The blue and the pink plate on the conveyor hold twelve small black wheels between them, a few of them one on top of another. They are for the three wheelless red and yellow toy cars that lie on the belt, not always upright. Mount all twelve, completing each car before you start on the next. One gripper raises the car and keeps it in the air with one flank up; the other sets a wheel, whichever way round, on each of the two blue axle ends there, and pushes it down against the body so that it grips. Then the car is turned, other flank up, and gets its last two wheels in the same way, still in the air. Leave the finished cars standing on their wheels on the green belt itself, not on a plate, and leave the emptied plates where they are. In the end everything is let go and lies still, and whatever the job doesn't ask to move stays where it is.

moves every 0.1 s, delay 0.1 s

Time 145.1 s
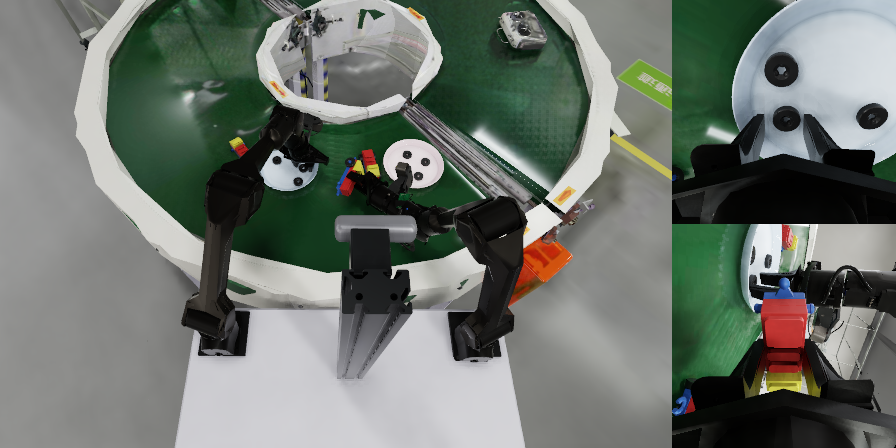C562 R511707395430521569472404500031 L480731420506598517407499536037

L500500500500500500478
L500500500500500500489
L500500500500500500489
L500500500500500500489
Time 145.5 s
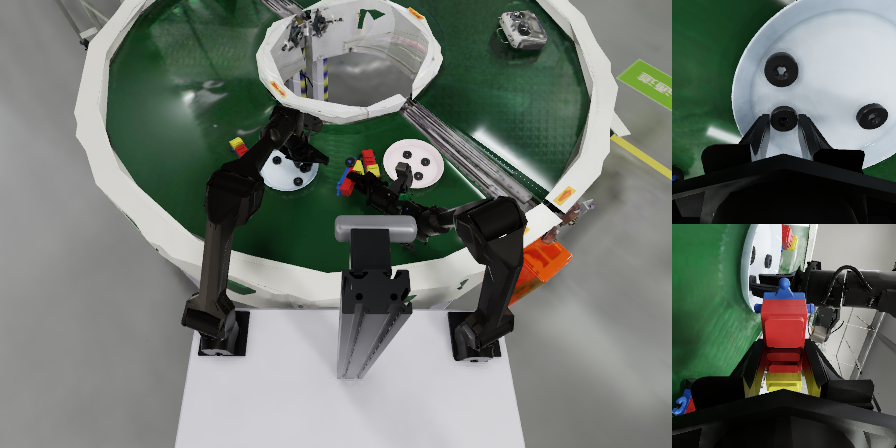C562 R511707395430521569472404500031 L480730420506598517407499536027

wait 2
L500486499
L500474499501500499490
L504461491502502497490
L508452483503505494490
L515448468503510490490
L520452455501514487490
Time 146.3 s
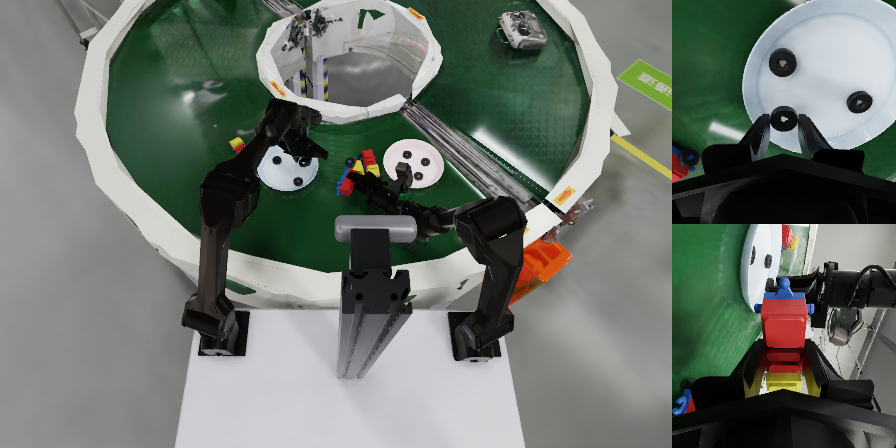C562 R511707395430521569472404500031 L480718417511597520408502540027

L525455448500517485490
L528456448501518484490
L532459451501517484490
L535463454501516485490
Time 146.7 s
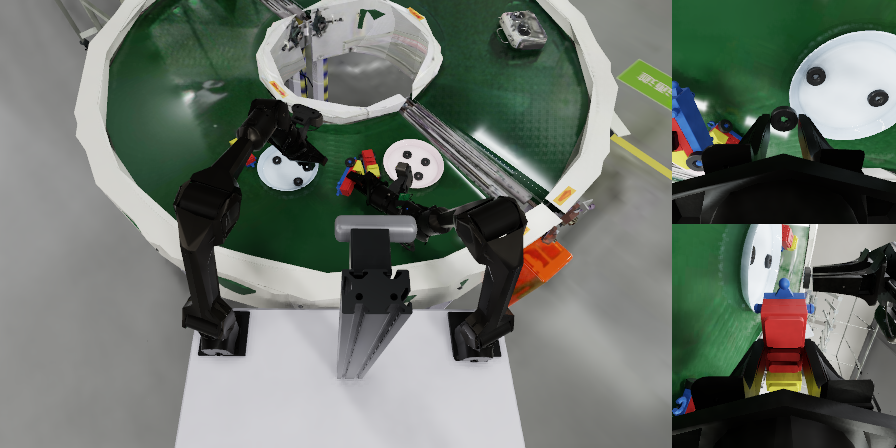C562 R511707395430521569472404500031 L486704401528594518418514556027

L538477464499511489490
L538488473498506493490
L534496481497503495490
L528499486496501496490
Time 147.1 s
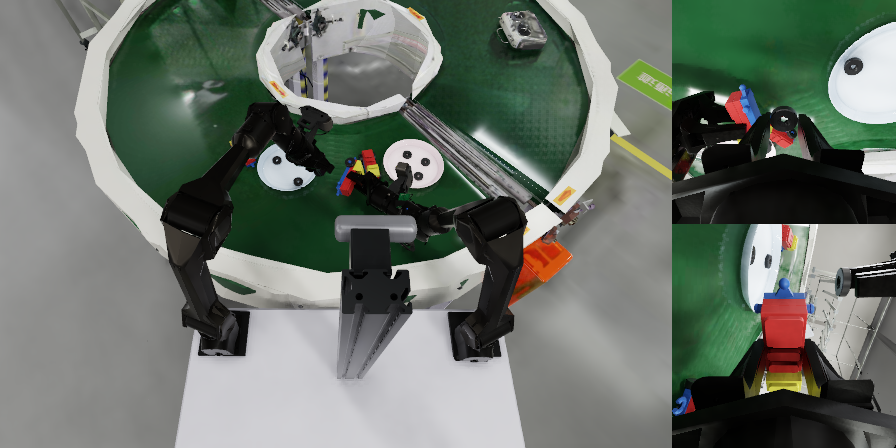C562 R511707395430521569472404500031 L494697392536592516425518564027

L523502491497500496490
L520504494497499496490
L519506496498499497490
L518507497498499497490
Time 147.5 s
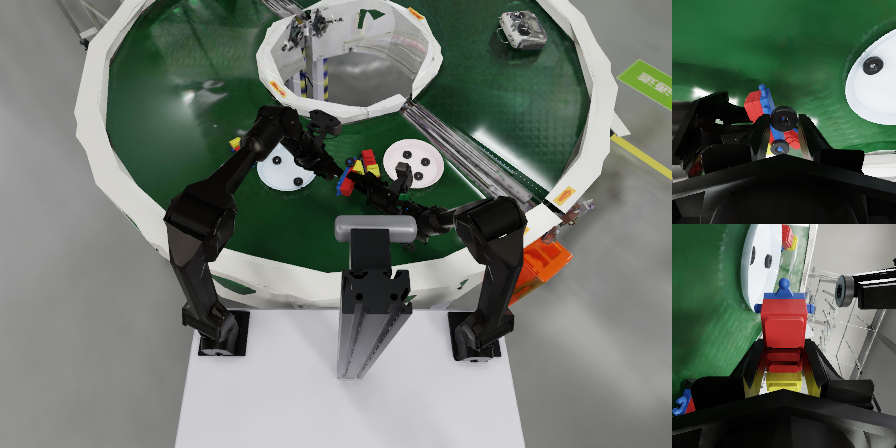C562 R511707395430521569472404500031 L499697390536592515426519564027

L517508497498499497490
L516509497498499497490
L515510498497499498490
L512509498497500498490
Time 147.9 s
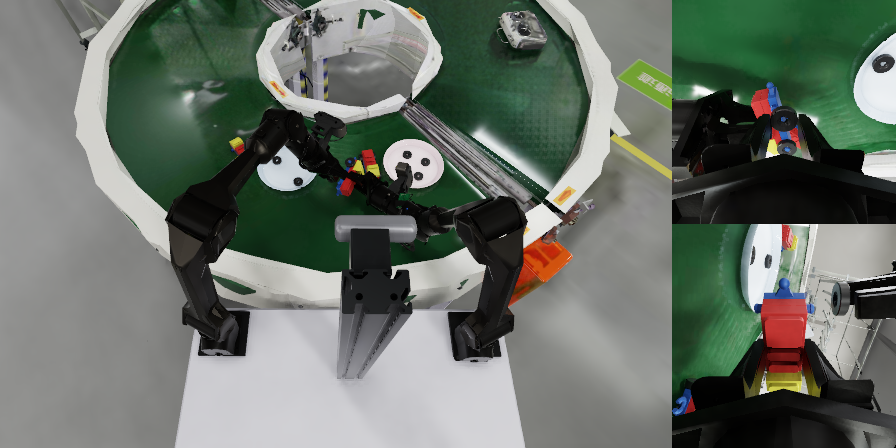C562 R511707395430521569472404500031 L501698389537592516426519564027

L510507499497500498490
L509504499
L509504499
L509503499
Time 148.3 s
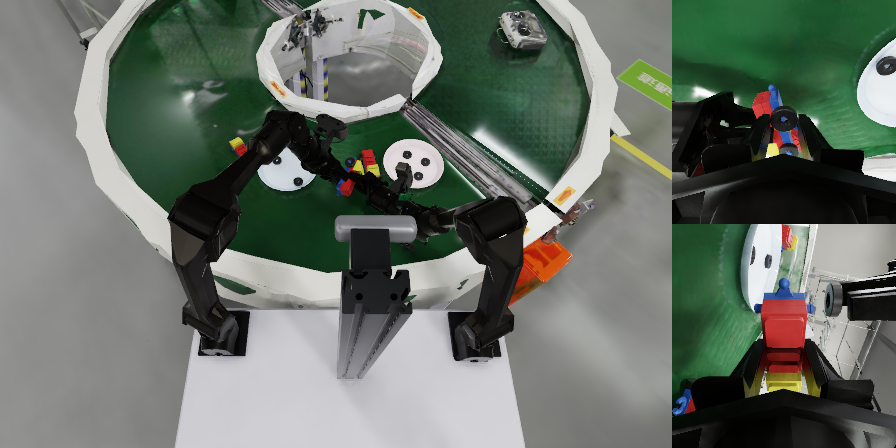C562 R511707395430521569472404500031 L502699389536592515426519564027

L509503499
L508502500
L507500500
L505498500
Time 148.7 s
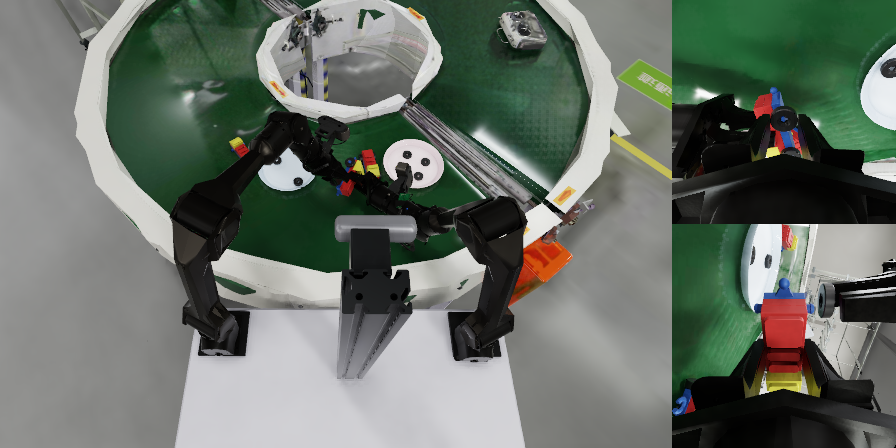C562 R511707395430521569472404500031 L503701388537592513426521564027

L503497501
L501498501
hold
hold
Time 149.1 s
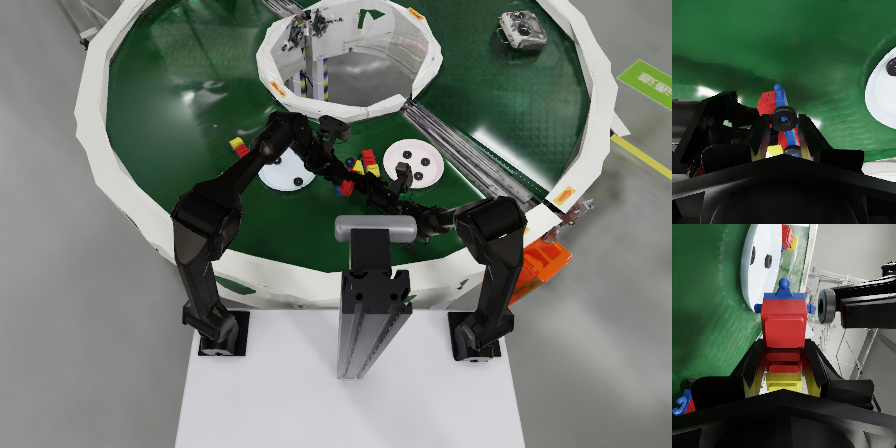C562 R511707395430521569472404500031 L504700388538591513426522563027

hold
L500500500
L501501499
L502502499
L502503499
L501504498
L501505498
L500506497
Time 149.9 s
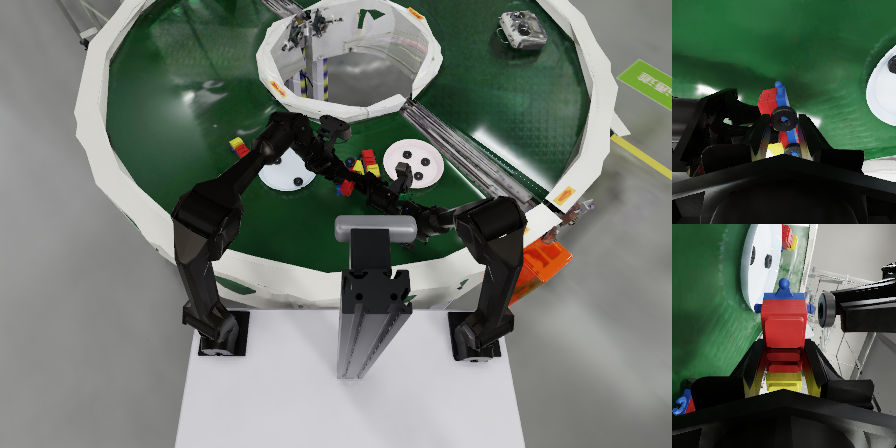C562 R511707395430521569472404500031 L504700389539591514426521563027

L500507496
L500508496
L500508496
L501509496
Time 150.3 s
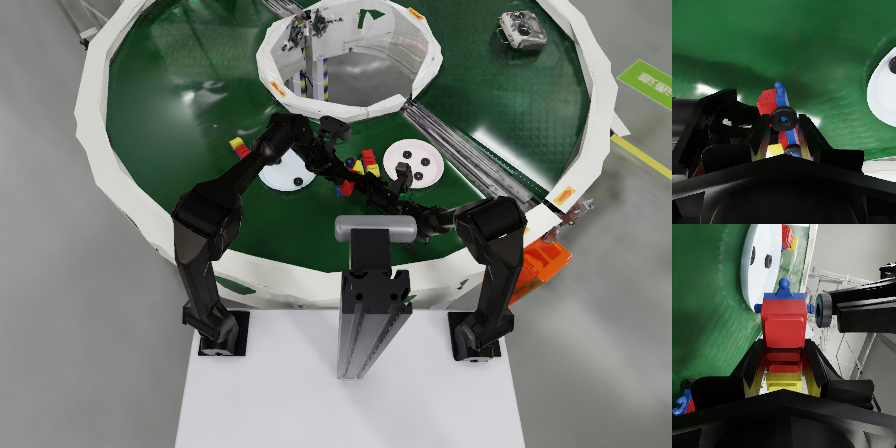C562 R511707395430521569472404500031 L505701389539591515426521563027

L501510496
L501512496
L501513496
L502515496
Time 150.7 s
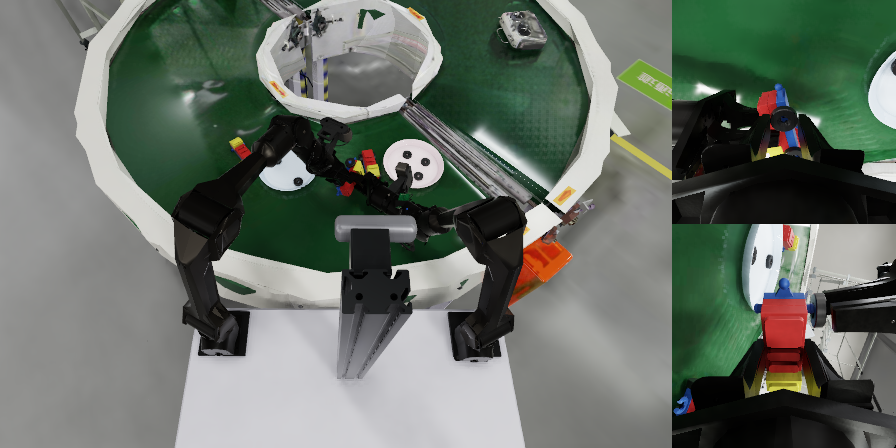C562 R512708395431522569471404501031 L505703389539591515425522563027

R499497500 L502516496
R499495500 L502517495
R498494500 L502517495
R497492500 L501515495
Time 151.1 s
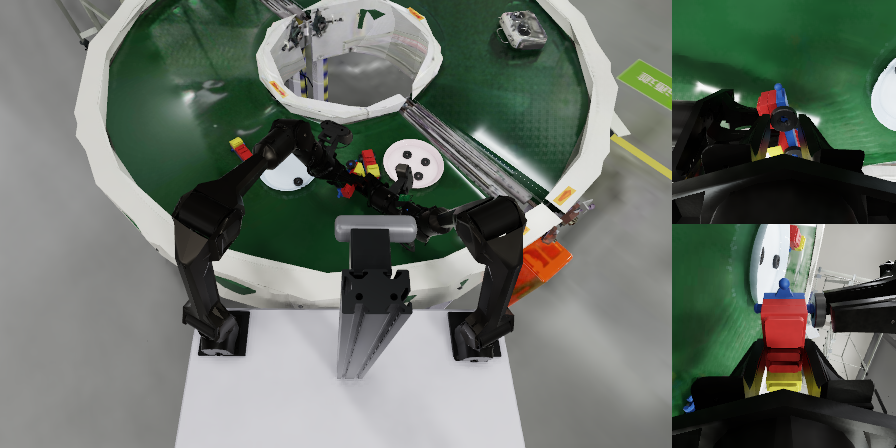C562 R513710395431524569470405503031 L506705388539591515425522562027

R497491500503499502490 L500513495
R497491500503499502490 L498505497
R498494501 L497494499
R498494501 L497495498
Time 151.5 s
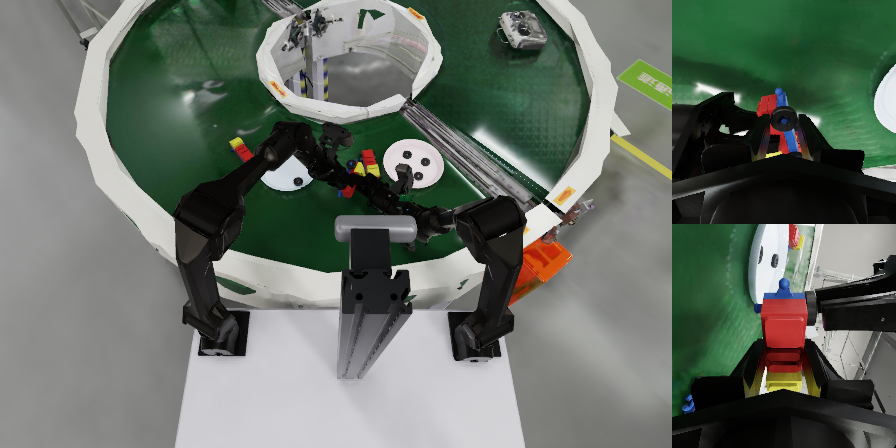C562 R512708395431522569471404502031 L506705388539591515425522563027

R499496501 L496498498
L497501498
L497502498
L497502498
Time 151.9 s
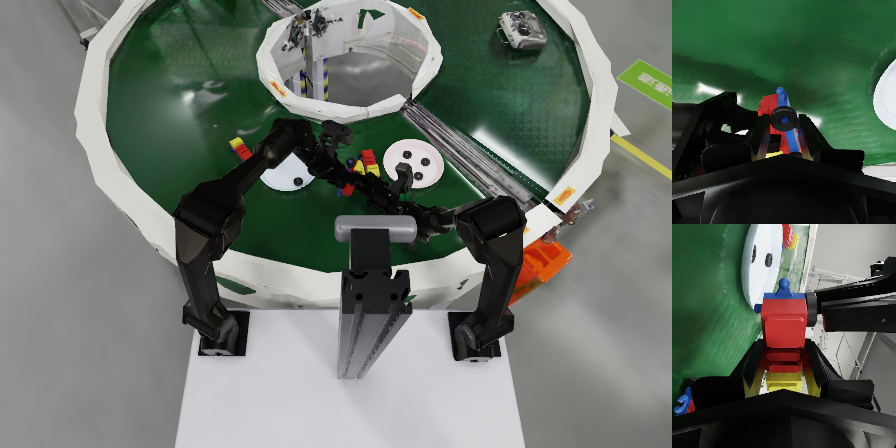C562 R512707396431520569472404500031 L506704389539591514426522563027

L497502498
L497502498
L498502498
L498502498
L498502498
L499502499
